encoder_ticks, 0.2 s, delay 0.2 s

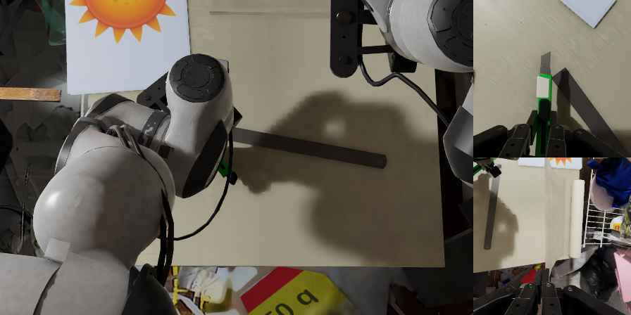R joints 26 -46 16 -141 -12 105 -22, 304 -192 437, 37 -21 -91, 80 -42 42, 3. L joints -30 17 -12 -139 8 154 -62, 353 50 48, -1 0 -100, 22 -98 0, 18. Camera 55 153 1309, 20 -11 -97, -47 -88 0
2348,1530,2230,447,1911,3244,1801,3,1704,2237,1907,466,2136,3806,1340,18

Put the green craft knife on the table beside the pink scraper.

2348,1530,2230,446,1914,3253,1804,0,1784,2243,1921,478,2137,3803,1507,0
